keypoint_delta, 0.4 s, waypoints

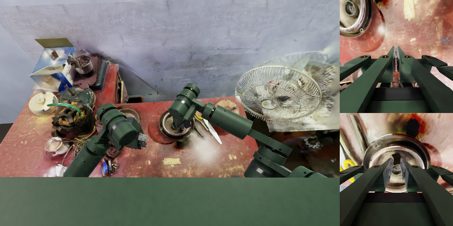R 55 765 388, -5 99 10, -88 0 -47, 19. L -125 722 275, 15 98 10, -16 12 -98, 2. Base. Head 0 58. Camera 811, 0 85 53, 100 0 0

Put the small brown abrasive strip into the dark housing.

R506495503488499504502499500 L500500500501499505499501496 B500500500 E500500
